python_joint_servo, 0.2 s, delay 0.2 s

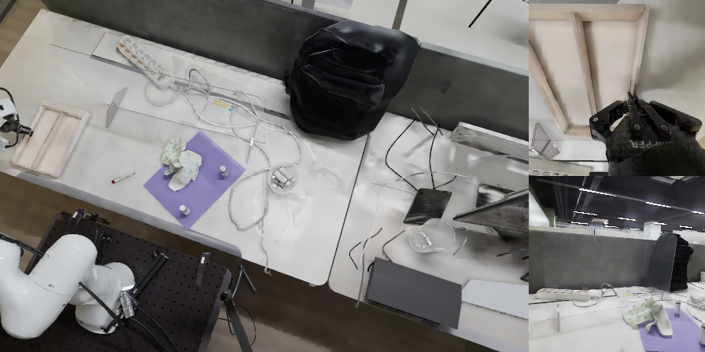R joints 79 55 -26 -88 24 144 42, 408 594 28, 14 2 -99, -4 100 2, 6. Camera 172 -488 1243, 29 10 -95, 32 -95 0
arm.servo_j([1.381, 0.961, -0.455, -1.539, 0.426, 2.505, 0.734])
arm.gripper.move(0.006)

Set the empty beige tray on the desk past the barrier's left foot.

arm.servo_j([1.371, 0.991, -0.460, -1.532, 0.432, 2.505, 0.752])
arm.gripper.move(0.000)
